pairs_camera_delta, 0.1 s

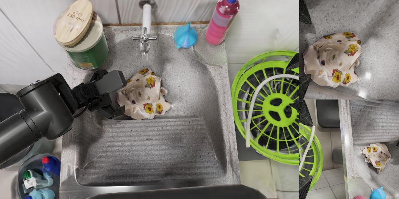R 358 -29 753, -47 22 85, 6 -96 27, 95. L -99 -24 939, 40 -9 91, 39 91 -8, 95. Camera 822, 0 -27 -96

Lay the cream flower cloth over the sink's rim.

R: position x=+0 y=+0 z=+0 rotation rx=-0.1 ry=+0.0 rz=+0.0 | L: position x=+1 y=-2 z=+5 rotation rx=+0.0 ry=+0.0 rz=+0.1 grip=-1
